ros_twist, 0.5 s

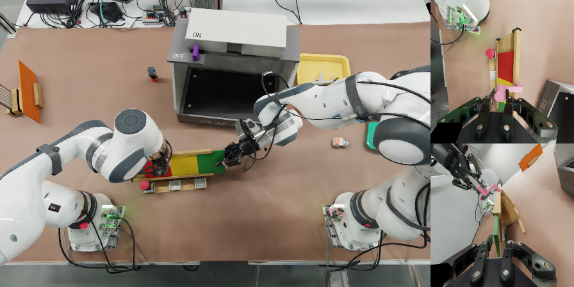R 180 10 99, -38 83 -40, 78 6 -62, 30. L 151 204 207, 0 -1 -100, 100 8 0, 26. Camera -88 16 1042, 35 1 -94, 0 -100 -1

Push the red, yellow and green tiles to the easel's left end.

right_twist: {linear: {x: 0.030, y: -0.079, z: 0.034}, angular: {x: 0.01, y: 0.09, z: -0.09}}
right_gripper: {position: 0.030}
left_twist: {linear: {x: 0.000, y: 0.000, z: 0.000}, angular: {x: 0.00, y: 0.00, z: 0.00}}
left_gripper: {position: 0.000}
